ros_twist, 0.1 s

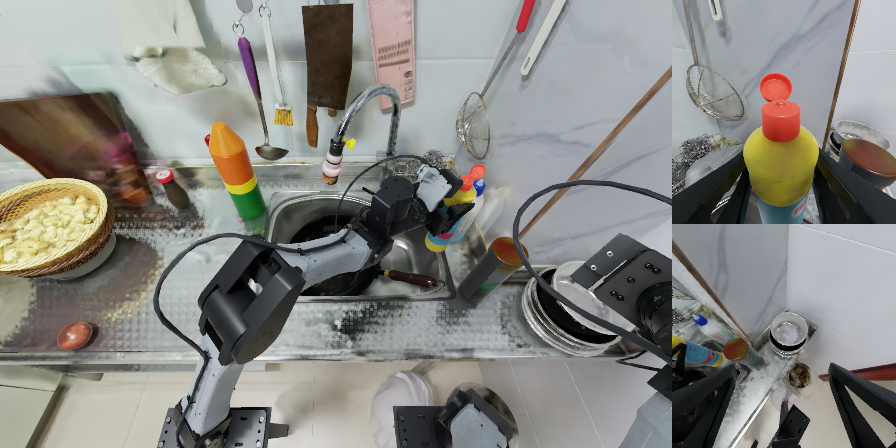R 128 -382 383, 48 -61 -64, -79 -62 0, 97. L 394 -272 255, 39 -92 0, -92 -39 1, 56. Camera 2 -18 695, 60 1 -80, 0 -100 -2

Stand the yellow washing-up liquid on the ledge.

right_twist: {linear: {x: 0.000, y: 0.000, z: 0.000}, angular: {x: 0.00, y: 0.00, z: 0.00}}
right_gripper: {position: 0.098}
left_twist: {linear: {x: 0.004, y: -0.171, z: -0.044}, angular: {x: 0.03, y: 0.00, z: -0.31}}
left_gripper: {position: 0.036}
